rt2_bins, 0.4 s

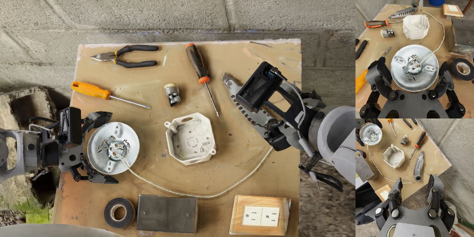R 370 -163 143, 40 58 -71, 82 -57 0, 67. L 323 138 30, 20 -89 -40, -98 -22 0, 121. Camera 106 -192 956, 29 22 -93, 9 -98 -20

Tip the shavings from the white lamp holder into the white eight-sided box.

0 128 128 128 128 128 128 112 128 128 128 128 128 128 29
